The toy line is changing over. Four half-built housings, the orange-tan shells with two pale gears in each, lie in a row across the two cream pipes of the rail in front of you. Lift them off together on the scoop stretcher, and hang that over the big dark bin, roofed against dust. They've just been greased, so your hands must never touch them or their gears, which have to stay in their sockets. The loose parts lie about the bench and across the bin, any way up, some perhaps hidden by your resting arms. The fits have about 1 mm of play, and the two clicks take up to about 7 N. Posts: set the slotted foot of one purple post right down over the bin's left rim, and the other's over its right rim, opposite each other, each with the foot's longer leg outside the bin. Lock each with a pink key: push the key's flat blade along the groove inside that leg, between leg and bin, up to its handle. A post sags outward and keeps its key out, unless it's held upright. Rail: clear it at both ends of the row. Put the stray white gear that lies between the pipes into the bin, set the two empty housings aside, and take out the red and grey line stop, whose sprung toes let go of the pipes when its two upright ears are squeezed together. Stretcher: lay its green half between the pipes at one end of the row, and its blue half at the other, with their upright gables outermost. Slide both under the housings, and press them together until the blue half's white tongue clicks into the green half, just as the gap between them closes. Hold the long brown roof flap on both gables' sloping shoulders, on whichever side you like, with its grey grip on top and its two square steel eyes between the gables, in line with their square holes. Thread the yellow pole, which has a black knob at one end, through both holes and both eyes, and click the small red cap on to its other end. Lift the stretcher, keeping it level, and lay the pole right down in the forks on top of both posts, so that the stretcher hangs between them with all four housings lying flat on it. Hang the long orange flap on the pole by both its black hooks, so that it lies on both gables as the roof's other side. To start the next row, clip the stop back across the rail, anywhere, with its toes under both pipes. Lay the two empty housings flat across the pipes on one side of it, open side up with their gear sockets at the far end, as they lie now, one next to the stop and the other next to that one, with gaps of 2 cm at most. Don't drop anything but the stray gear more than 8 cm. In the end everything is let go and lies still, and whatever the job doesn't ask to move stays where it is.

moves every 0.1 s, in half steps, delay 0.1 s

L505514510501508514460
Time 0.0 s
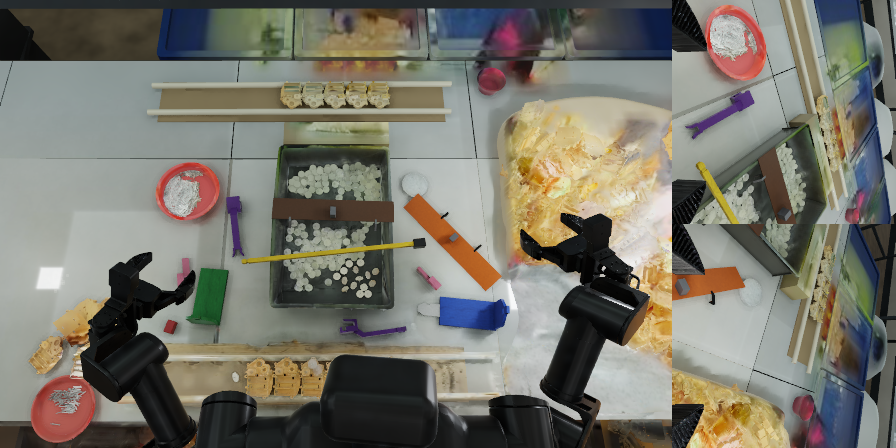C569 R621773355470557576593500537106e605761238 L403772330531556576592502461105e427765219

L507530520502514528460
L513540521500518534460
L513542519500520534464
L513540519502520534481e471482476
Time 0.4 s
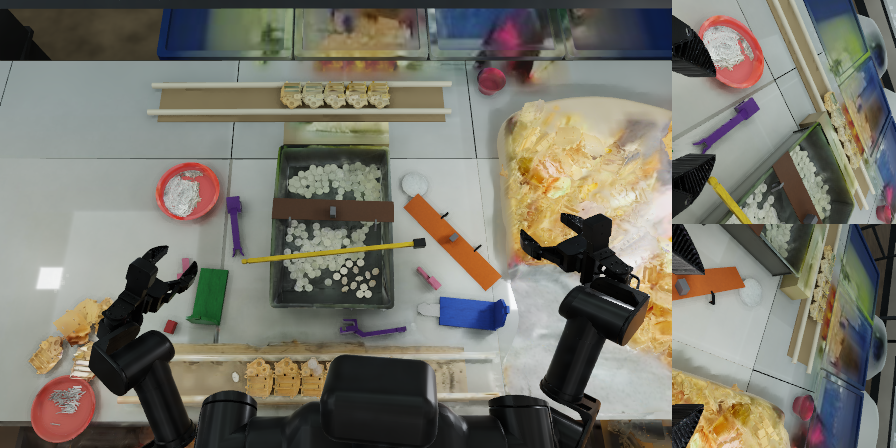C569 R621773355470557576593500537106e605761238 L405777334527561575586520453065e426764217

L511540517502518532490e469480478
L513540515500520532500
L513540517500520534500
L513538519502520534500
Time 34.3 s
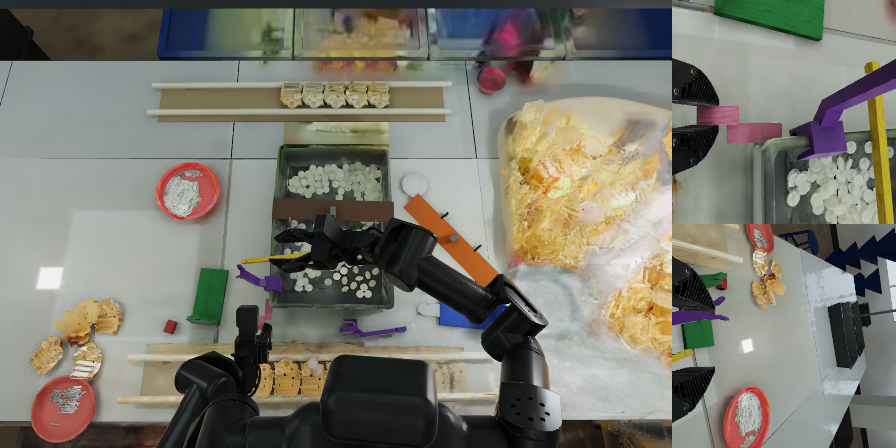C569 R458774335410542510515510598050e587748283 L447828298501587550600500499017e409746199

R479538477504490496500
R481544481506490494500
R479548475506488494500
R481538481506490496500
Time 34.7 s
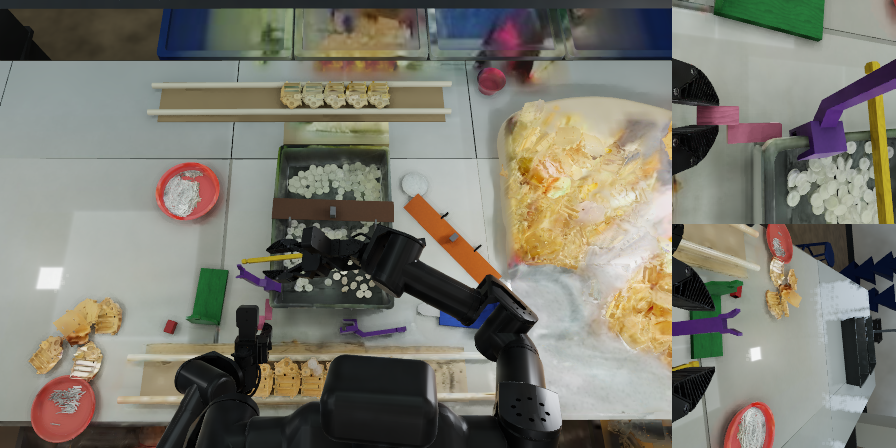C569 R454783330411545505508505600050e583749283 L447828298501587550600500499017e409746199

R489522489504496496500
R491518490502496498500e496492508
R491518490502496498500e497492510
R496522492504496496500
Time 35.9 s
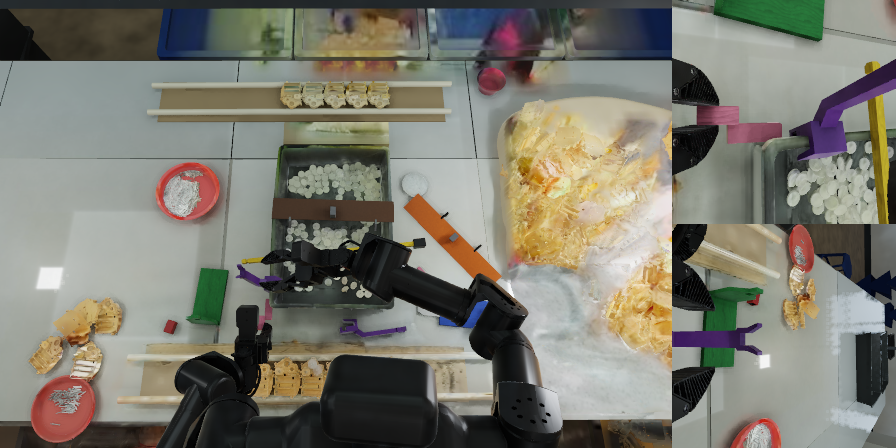C569 R450793326413549501502501600050e580749284 L447828298501587550600500499017e409746199

R500500500
hold
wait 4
R484510501
R470518502
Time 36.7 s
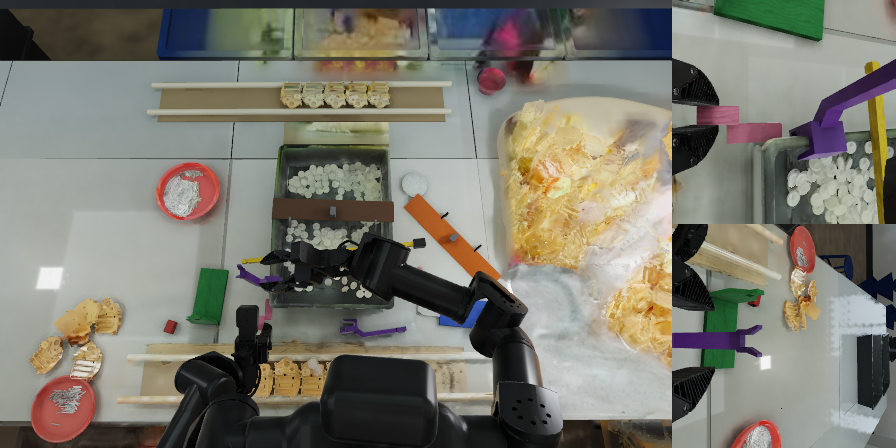C569 R450793326413549501501501600050e579748285 L447828298501587550600500499017e409746199

R470518500
R476514499
R480514501
R480512497
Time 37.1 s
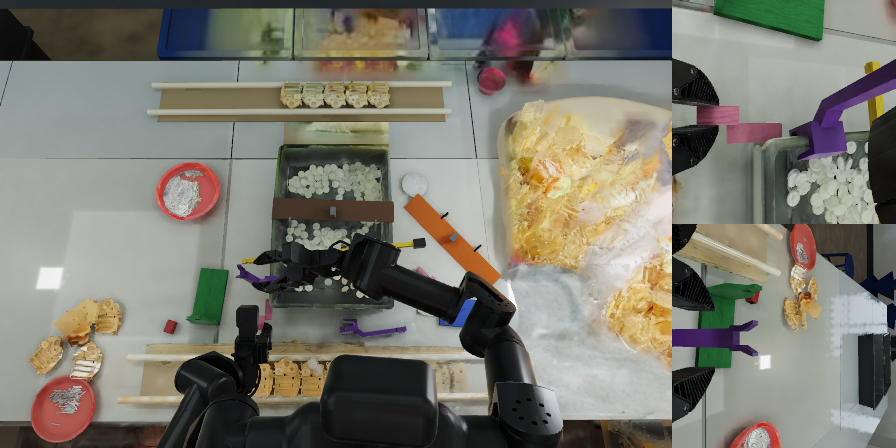C569 R444796327413549501501500600050e574749286 L447828298501587550600500499017e409746199

R484510497
R486508497e488494507
R488508499e488492509
R488508501
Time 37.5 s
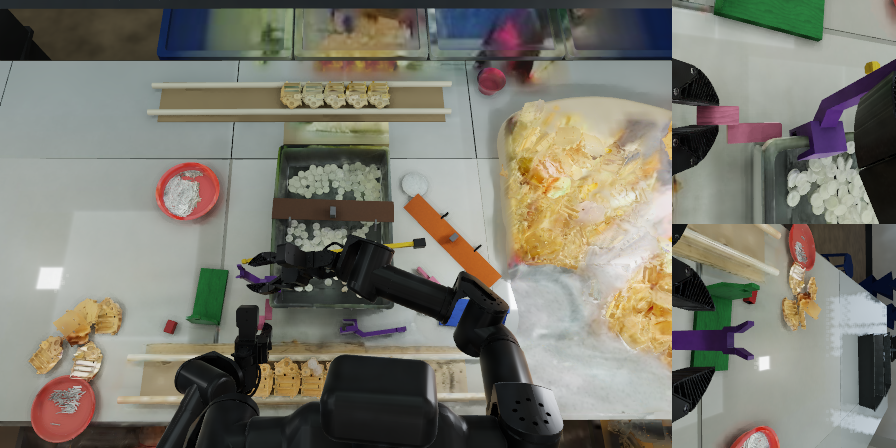C569 R441798326413549501501501600050e571749286 L447828298501587550600500499017e409746199

R488506501
R492504500
hold
hold
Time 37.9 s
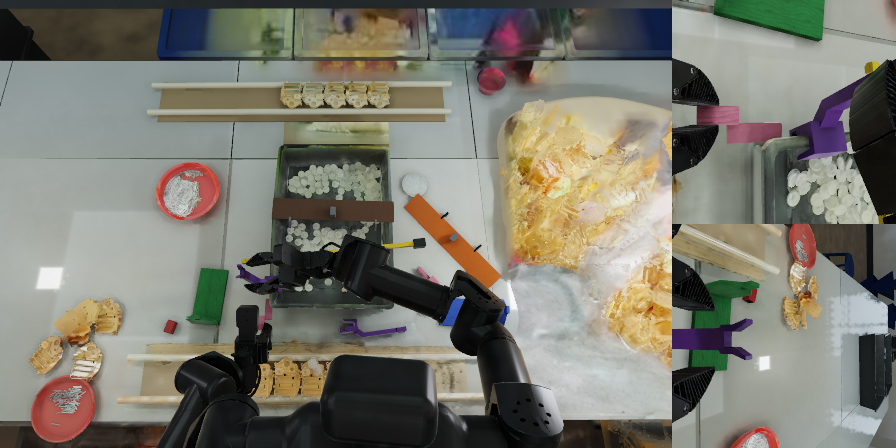C569 R440799327413549501501501600050e569748287 L447828298501587550600500499017e409746199

hold
hold
R500500498500502498460
R500500498500502498460
R498496498500500500460
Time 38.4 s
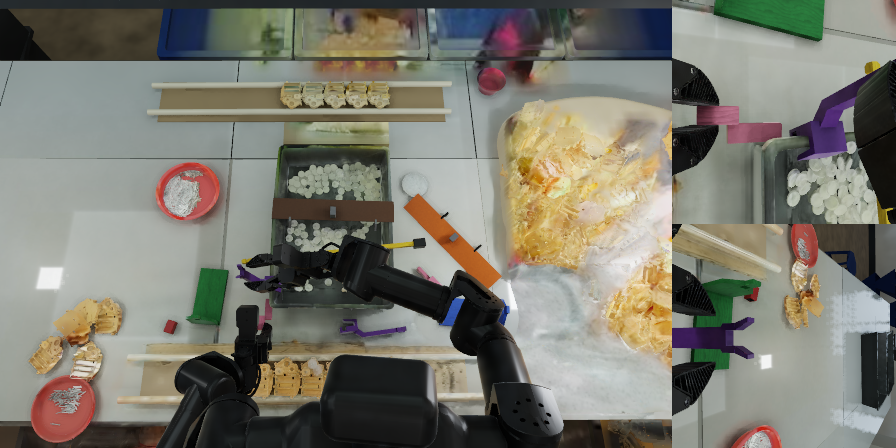C569 R440799327413550501502500600032e569748287 L447828298501587550600500499017e409746199

R500498500500500500477
R500498500500500500481
R500500500500500500481
R500500500500500500481
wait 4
R506496500498500508490 L502500504
R514494499499500518490 L504502508502498504490
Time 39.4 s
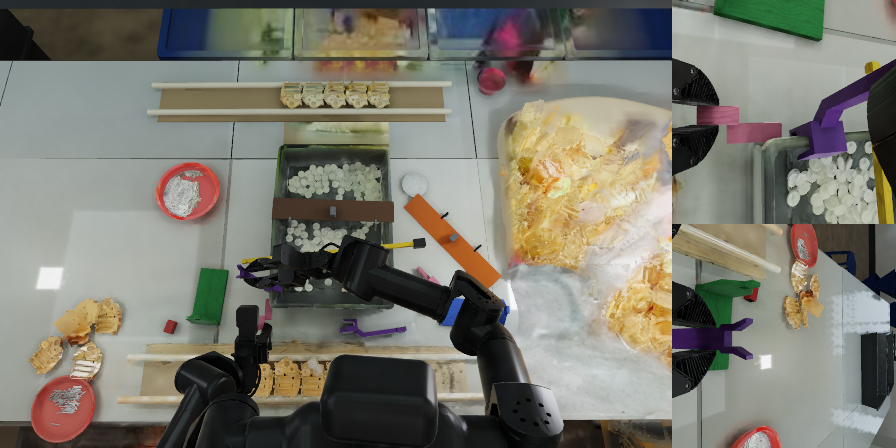C569 R440799326413549501502500600020e570748286 L447828298500587550600500499017e409746199

R518494499501500520490 L507502512502498506490
R518498501501500520490 L511500511502498504490
R516498501499500518490 L507498510
R514502503499502514490 L504500504
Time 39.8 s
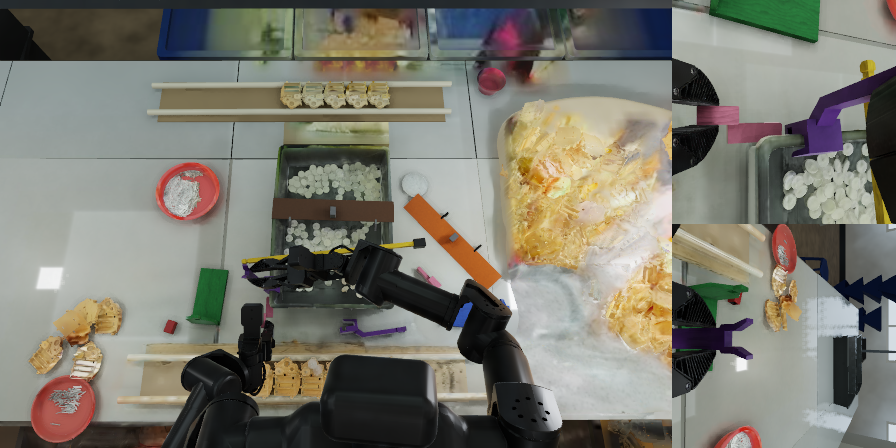C569 R443797326407536500500500600020e574752283 L448828299497586551600504500017e411748200

R512502501501500512490
R512502501501500512490
R512502501499502512490
R512502501499502510490e506504496
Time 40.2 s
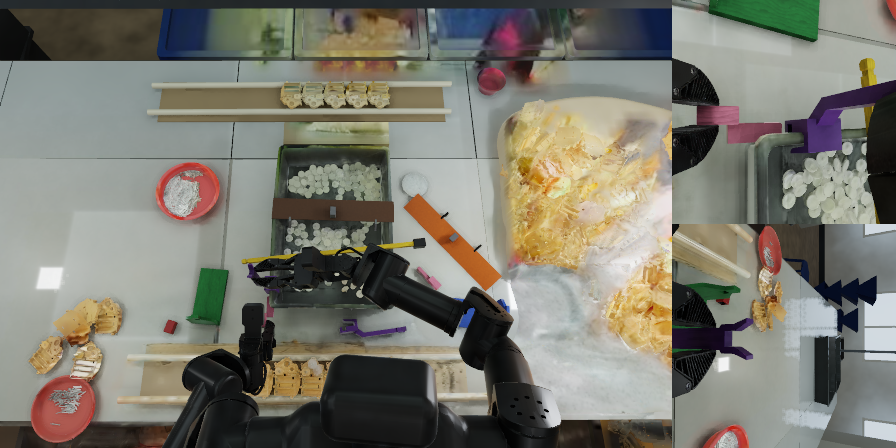C569 R445796326404527500500500600020e575754280 L448828299497586551600504500017e411749200

R510502499498500508490e504498500
R504504500
R502504502
hold
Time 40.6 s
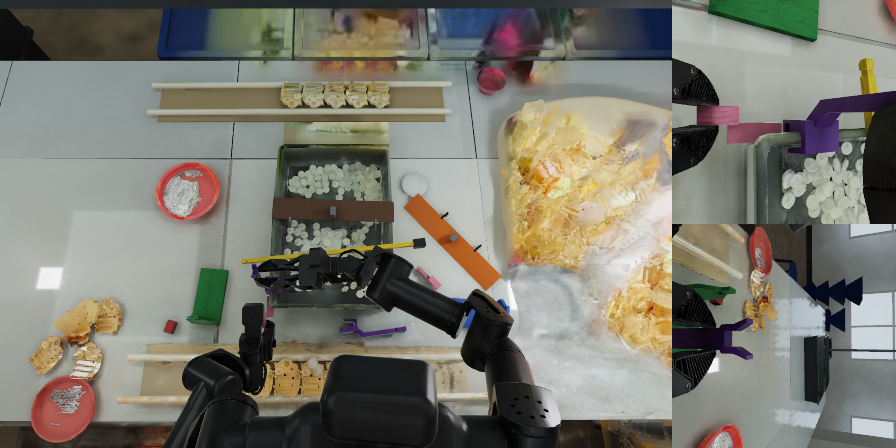C569 R447796326403523500500501600020e575754279 L448828300497586551600504500017e411749200

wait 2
L500498504
L502496506
L502496504
hold
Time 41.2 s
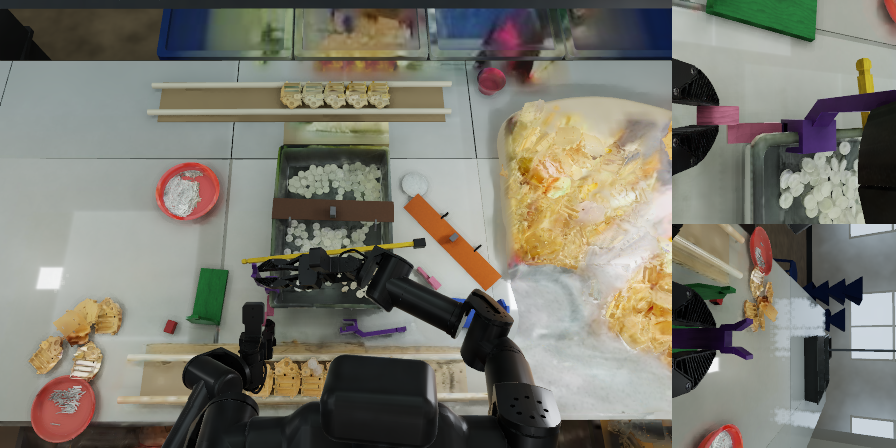C569 R447796326403523500500501600020e575754279 L448828300497586551600504500017e412749201

hold
hold
L500498502
L500498504500500502490
L500498508
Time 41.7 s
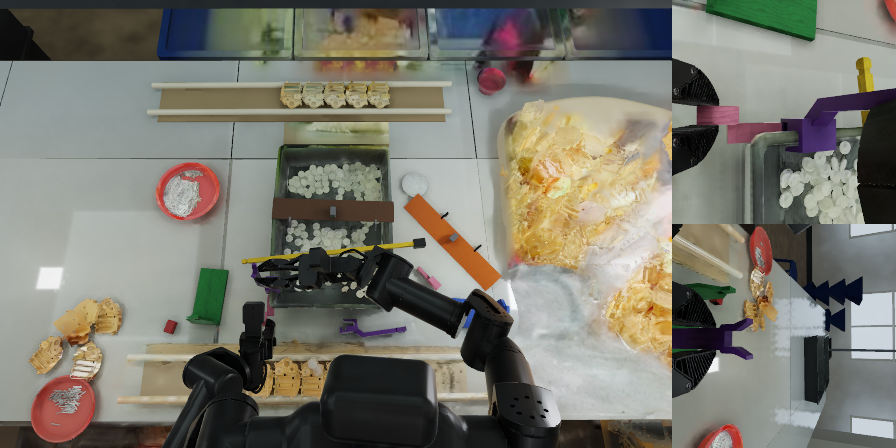C569 R447796326403522500500501600020e575754279 L448828300496586551600504500017e412750201

L503500510
L501500512
L501502510
L499502510
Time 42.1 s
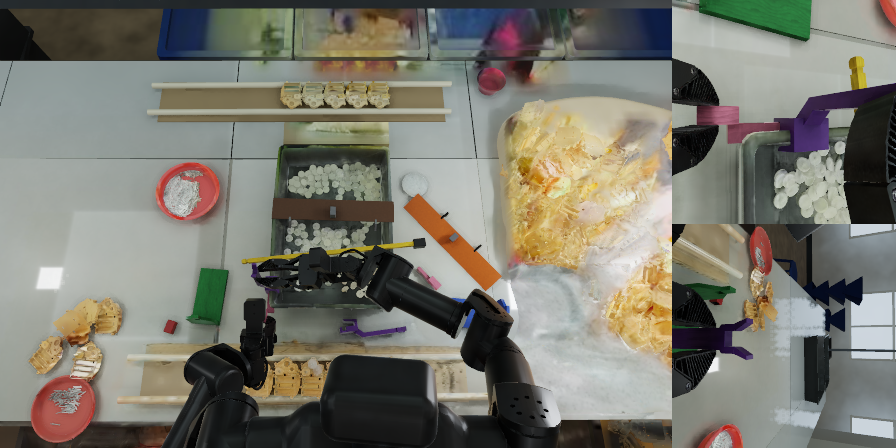C569 R447796326403522500500501600020e575754279 L448827303496586551600505500017e412751203

L499502510
L499502510
L499502512
L499500512
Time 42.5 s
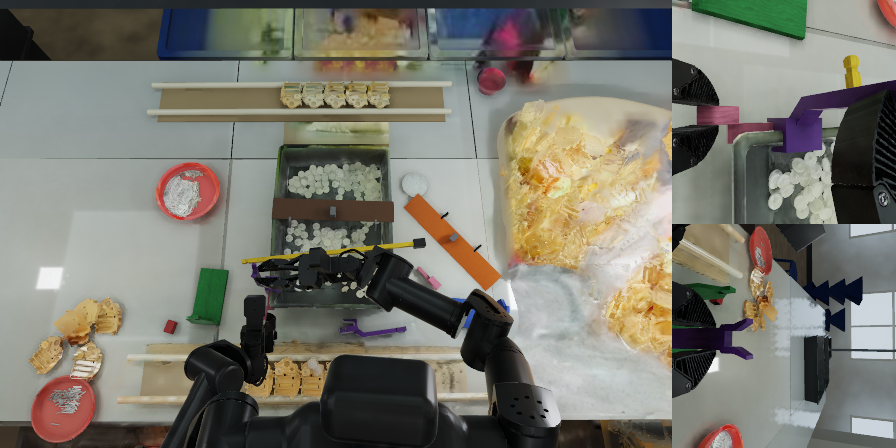C569 R447796326403522500500501600020e575754279 L448827305496586551600504500017e413752204

L499500510
L499502510
L499502510
L500502506
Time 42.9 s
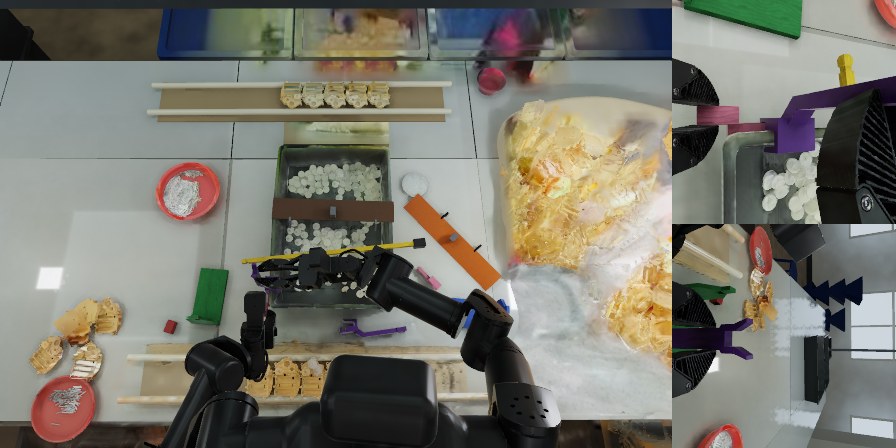C569 R447796326403522500500501600020e575754279 L448827307496586551600504500017e413753206

hold
hold
hold
L500502498500500500514
L500500498500500500509
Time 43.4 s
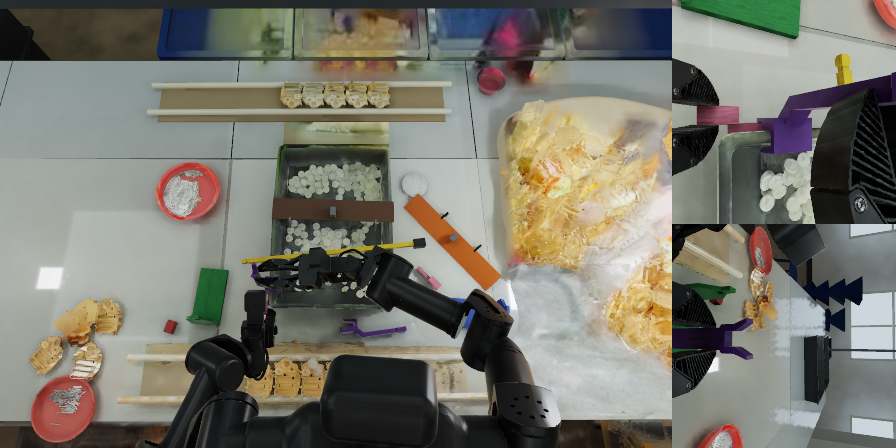C569 R447796326403522500500501600020e575754279 L448828307496586551600505500018e413754207

L500500498500500500507
hold
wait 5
L499498484
L498498472
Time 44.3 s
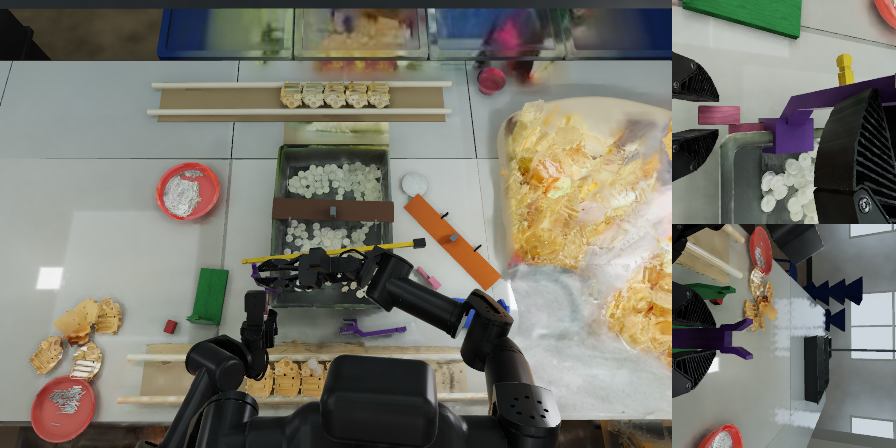C569 R447796326403522500500501600020e575754279 L448828307496586551600505500025e413753206

L498500466
L499500474
L493504486
L488508497
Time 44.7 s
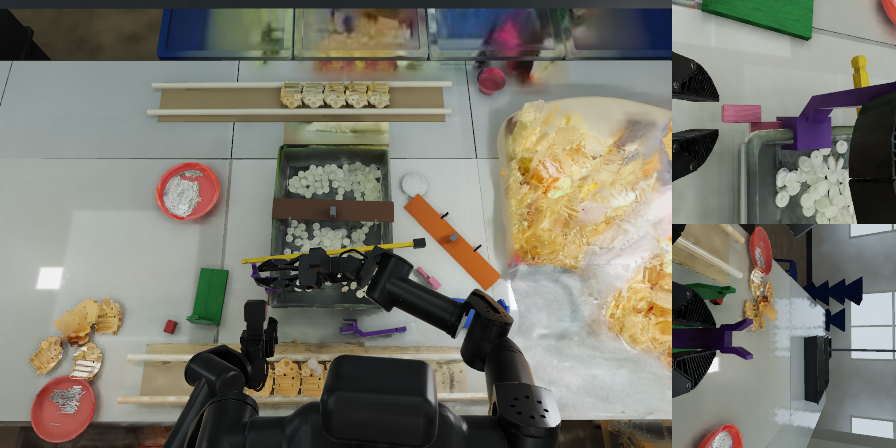C569 R447796326403522500500501600020e575754279 L449828301496586551600504500025e412750202

L484508501
L486508501
L486506501
L486506501
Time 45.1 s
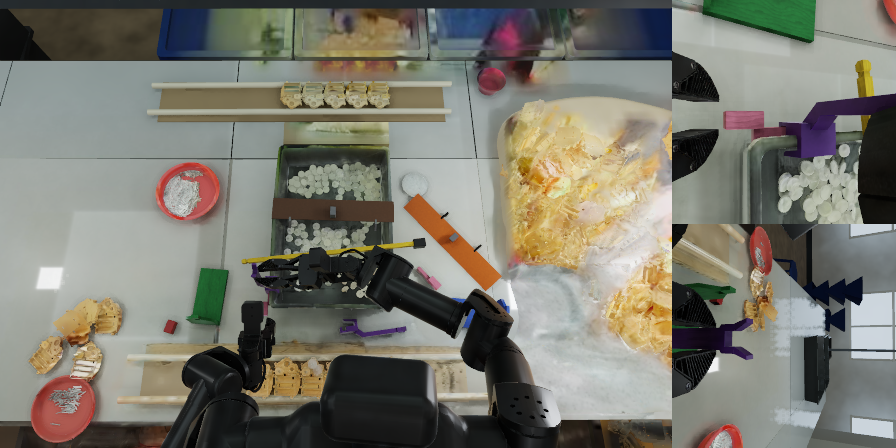C569 R446796326403522500500501600020e575754279 L447829301496586551600504500025e411749201

L486508501
L490506501
L494502500
hold
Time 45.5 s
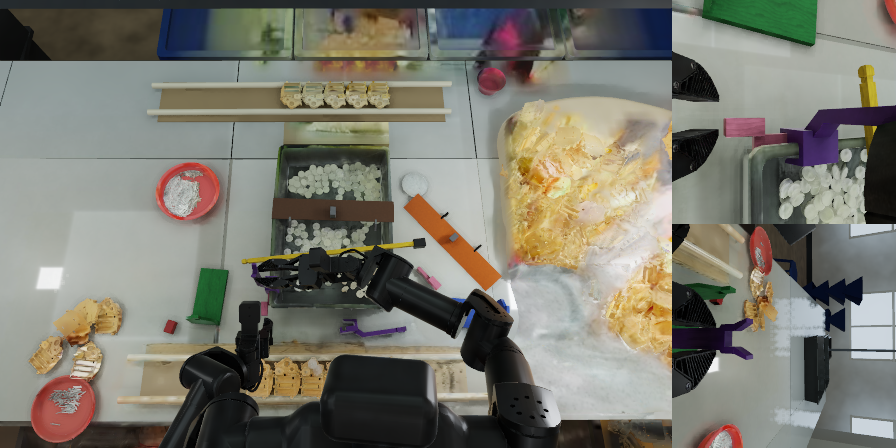C569 R446796326403522500500501600020e575754279 L445830301496586551600504500025e411749201

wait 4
L498502508
L499502516
L499500522
L501500520
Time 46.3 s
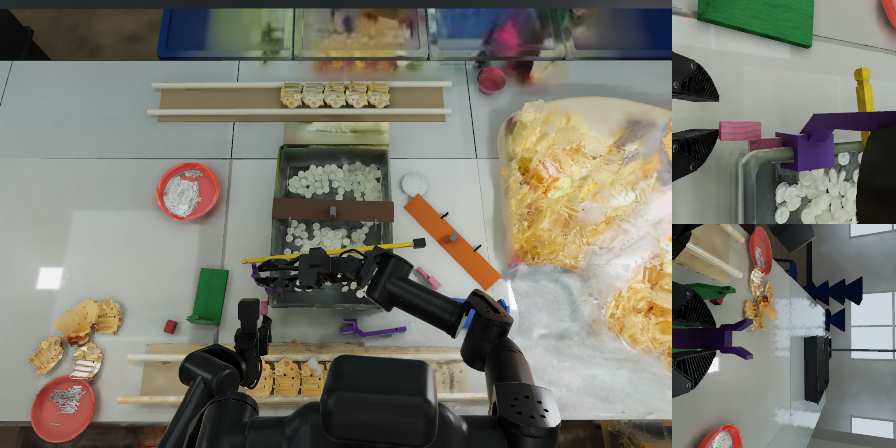C569 R446796326403522500500501600020e575754279 L444830303496586551600505500025e411750203

L503500518
L503500516
L503500514
L503502512
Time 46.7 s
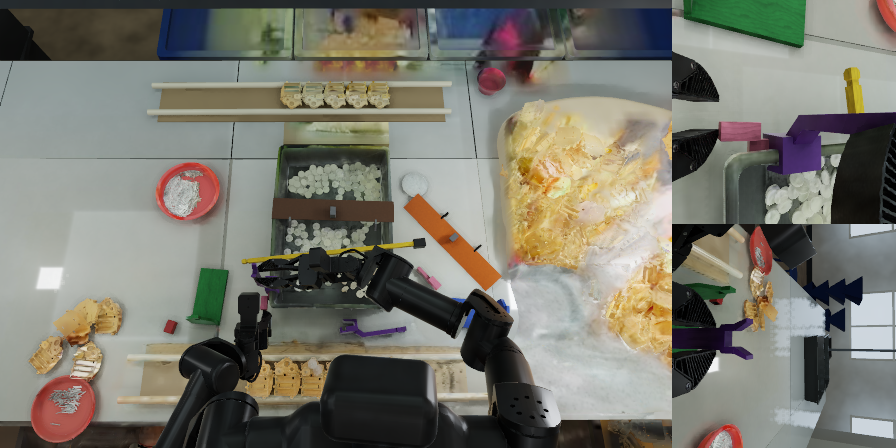C569 R446796326403522500500501600020e575754279 L444830307496586552600505500025e411752206

L505502510
L505502510
L505500510498500500500
L504500506
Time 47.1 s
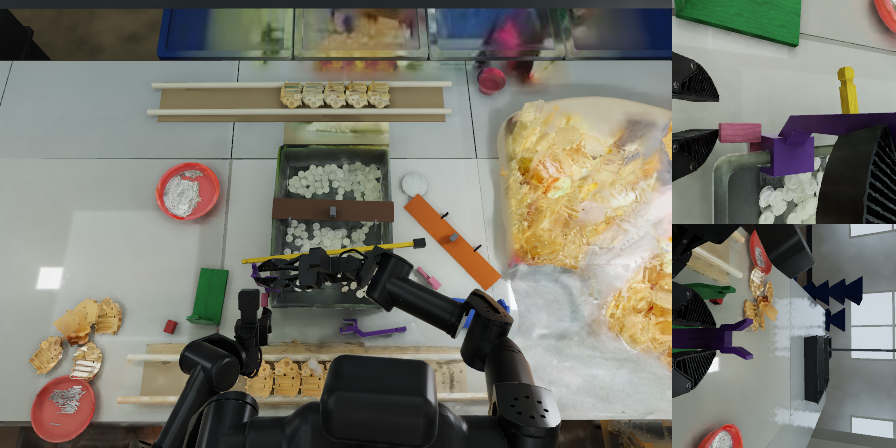C569 R447796326403522500501501600020e575754279 L444830309496586551600505500025e411753208

L504498506
L502498504
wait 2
R500500500500500500523 L495492488
R498500500500500500523 L488484473
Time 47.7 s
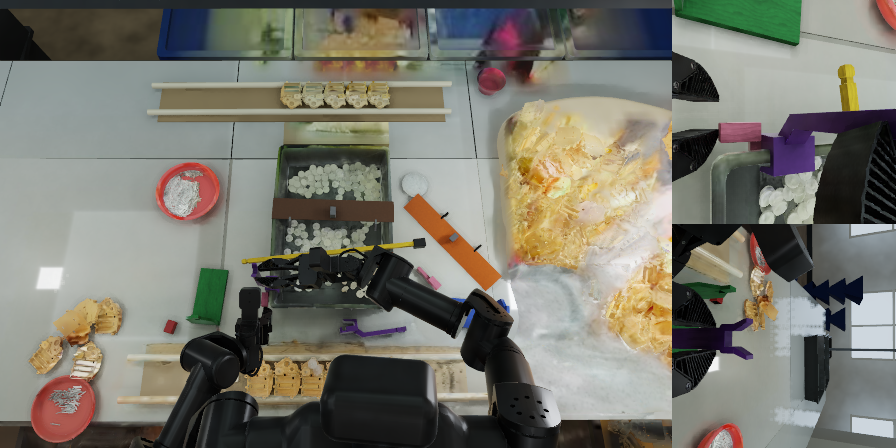C569 R447796327403523500501501600020e575754279 L444830309496586551600505500025e411753208

R498500502500500500520 L486470465
R500500502500500500508 L488458467
R524490501498504498500 L491454482
R546480499494508498500 L494456492
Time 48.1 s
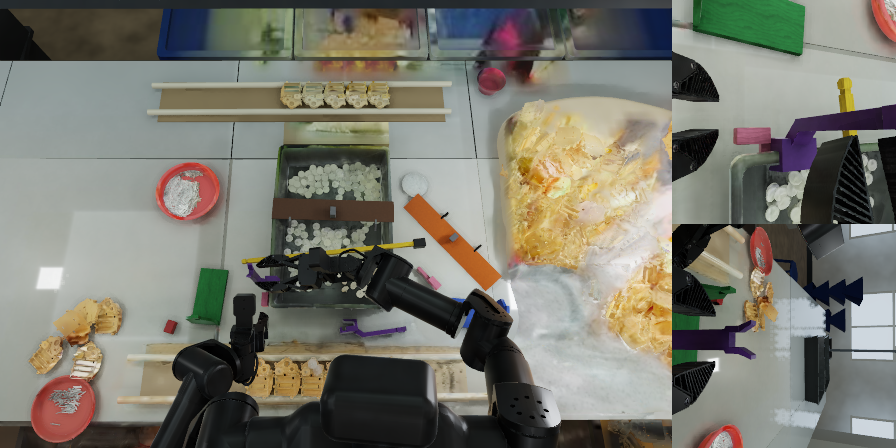C569 R447796326403523500501501600041e576754279 L443823304496586551600504500025e409749203

R538472500484516499500 L496474496
R518466499476524499500 L496492498
R510466491474524501500 L498502494
R514472491474524501500 L498502496
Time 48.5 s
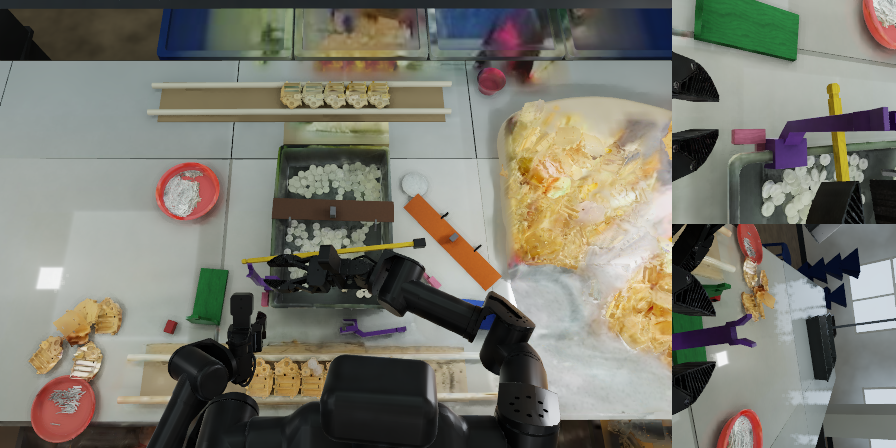C569 R453792327404525510514515598041e586754276 L442819304496586551600504500025e409748203

R518482491474526499500 L498502496
R519486489472526500500 L498502496
R523492487472526500500 L498500496
R527496488474526499500
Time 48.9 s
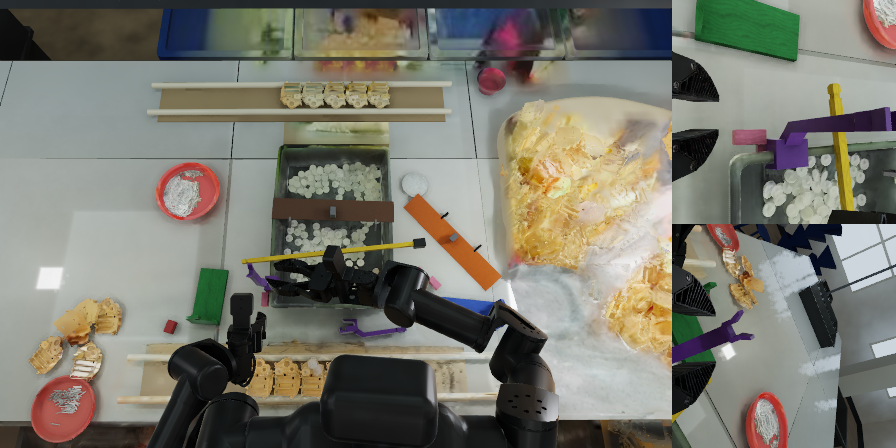C569 R457789325407530523533533588041e592756271 L442819303496586551600505500025e409748203

R531500486472526500500
R533504484472526500500
R535506484474528499500
R537510482472528500500
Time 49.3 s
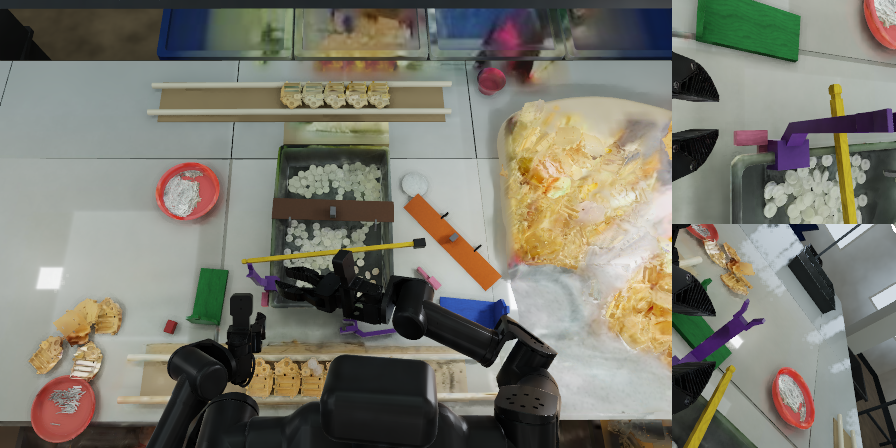C569 R464790322414537534549549572041e596759263 L442819303496586551600505500025e409748202

R541512480472526500500
R543514484472526500500
R545516484472528500500
R545516482472528500500
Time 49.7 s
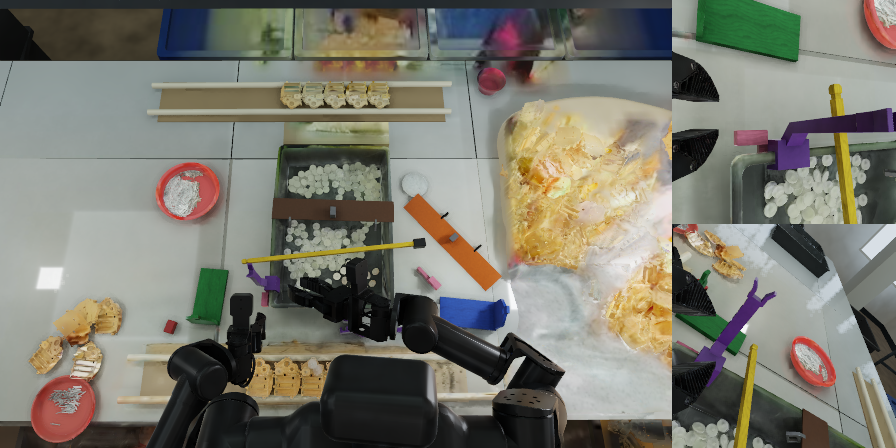C569 R472794318422546542562561549041e599761254 L442819303496586551600505500025e409748202

R547518479472526500500
R547518479472526500500
R549520481472528498500e505508444
R549520479472528498500e503508444
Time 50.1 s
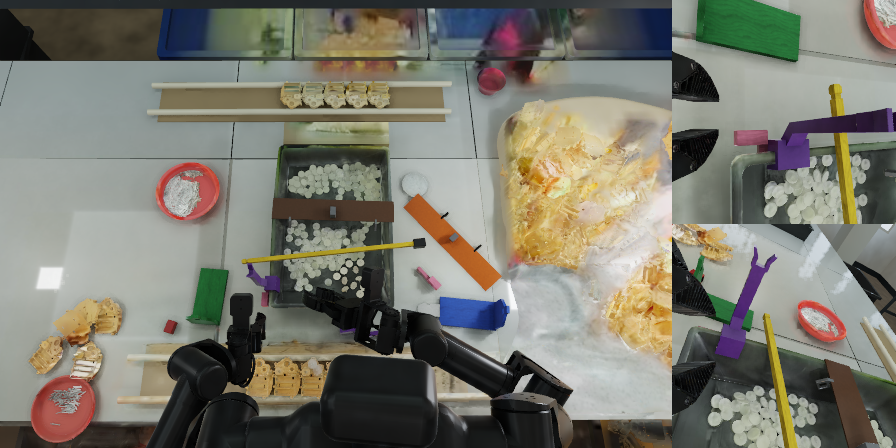C569 R482798314431556546570567523041e602762245 L442819303496586551600505500025e409748202

R549520479472528500500
R549520479472528500500
R551522479472528500500
R551522479474528499500
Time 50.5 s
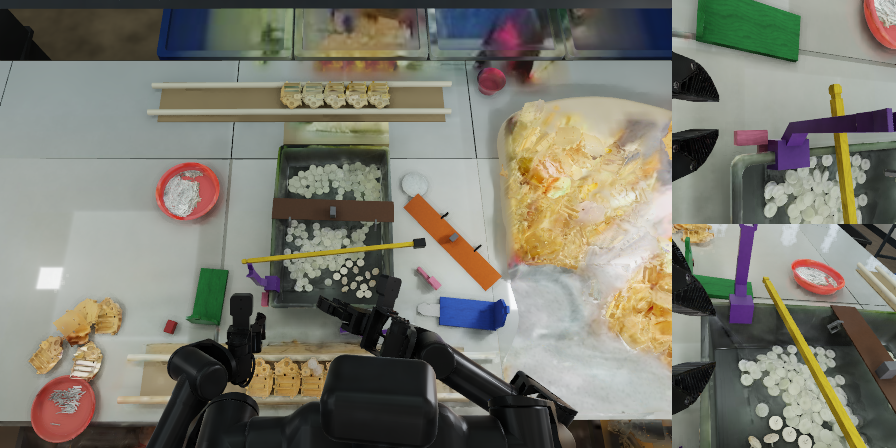C569 R492802310441566546573568494041e602763235 L442819303496586551600505500025e409748202

R551522479472528498500
R549522479472528500500
R545518484474528499500
R545522480472528500500
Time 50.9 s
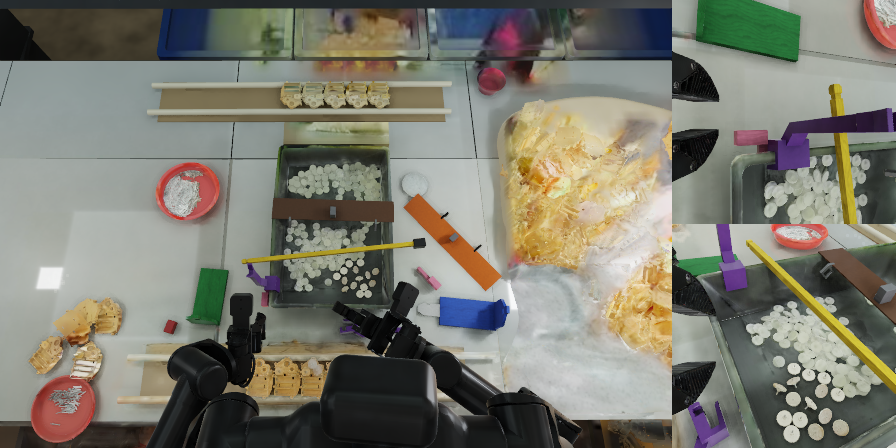C569 R502807305451576542570563467041e602763228 L442819303496586551600505500025e409748202

R543518482472528500500
R543520484472528498500
R539518486472528500500
R537520484472528500500
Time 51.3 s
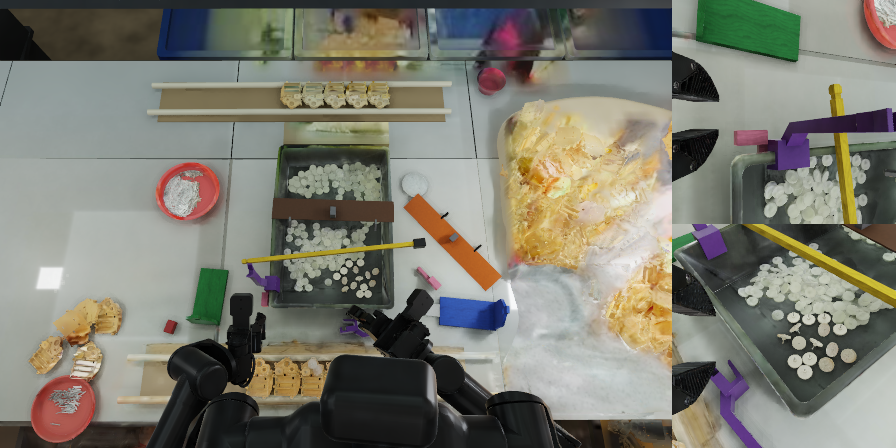C569 R511812301460585534562553442041e600763222 L442819303496586551600505500025e409748202

R537522486472528500500
R533522488472528500500
R534524490474528497500
R530526490472528498500
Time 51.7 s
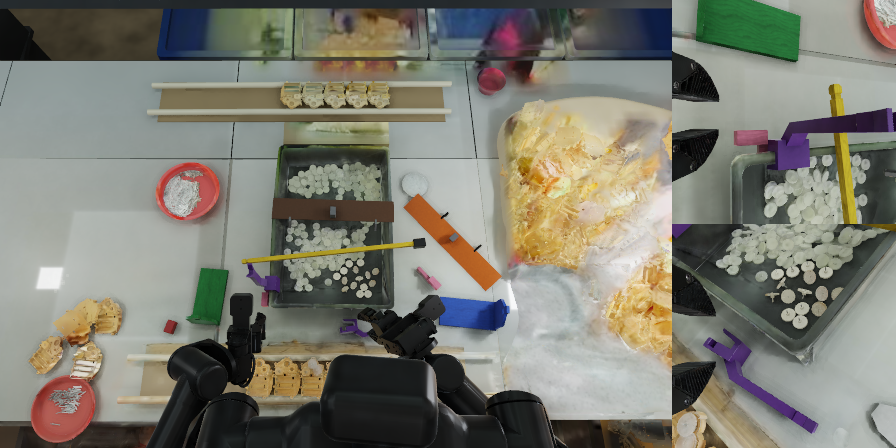C569 R518816298467591524549538421041e596765219 L442819303496586551600505500025e409748202

R526528491472528500500
R522528495472528500500
R518528495474528497500
R512524499478524497500e490508529
